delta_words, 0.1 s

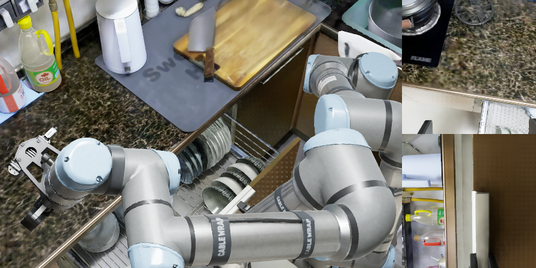R 123 1405 742, -73 1 68, 0 100 -1, 13. L -299 917 496, -42 87 26, 55 1 84, 88. Camera 1337, 0 81 58, 100 0 0

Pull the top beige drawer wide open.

R right 19 down 1 near 17 tipaway 0 close 9
